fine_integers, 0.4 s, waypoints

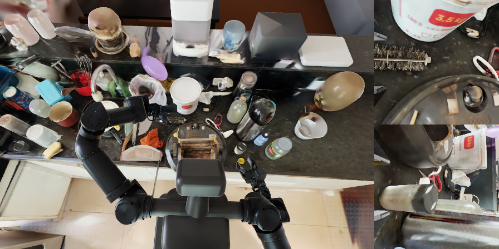R 260 -278 64, 88 33 -34, 35 -94 0, 62. L 505 156 90, 18 -44 -88, -98 -4 -18, 61. Camera -9 36 1147, 41 1 -91, 4 -100 1
25951,-27807,6366,-23757,-4214,-16759,6243,50494,15555,8993,20332,-20348,6715,6063

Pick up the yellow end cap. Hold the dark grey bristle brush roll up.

26206,-27379,5002,-23815,-4197,-16663,6176,51811,14725,6363,19747,-20402,6766,6028
